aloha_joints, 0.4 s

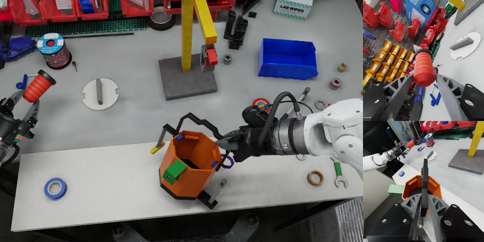R joints -138 13 155 -123 130 54 -1, 373 -63 207, 26 70 -66, 66 -63 -41, 9. L joints 50 -1 -28 -82 -22 -31 3, 585 442 128, 94 -33 -10, -24 -40 -89, 42. Camera 94 51 899, 44 -4 -90, -8 -100 0
[0.875, -0.024, -0.496, -1.427, -0.381, -0.535, 0.060, 0.55, -2.413, 0.234, 2.709, -2.144, 2.274, 0.948, -0.015, 0.12]

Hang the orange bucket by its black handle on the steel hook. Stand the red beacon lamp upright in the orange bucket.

[0.817, -0.044, -0.544, -1.432, -0.119, -0.611, 0.014, 0.00, -2.343, 0.385, 2.697, -2.140, 2.083, 0.938, 0.056, 0.00]
